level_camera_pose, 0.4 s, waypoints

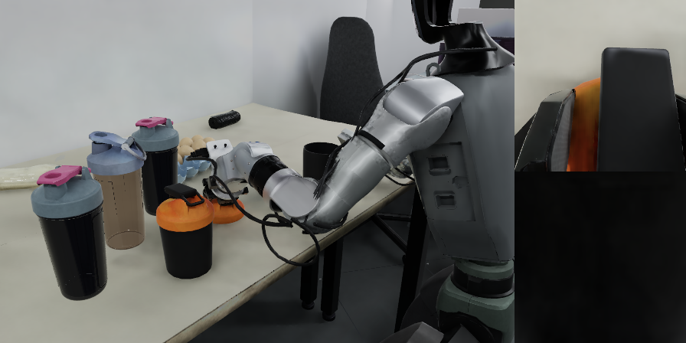R 132 371 898, -93 4 -38, -38 0 93, 79. L -76 379 813, -24 62 75, 95 -1 31, 42. Camera 411, 0 37 93, 100 0 0
R533593475407504462462500593079 L481595453476562575595499531042

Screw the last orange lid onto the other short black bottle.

R533593475407504462462500593037 L481593455476556579595499530000
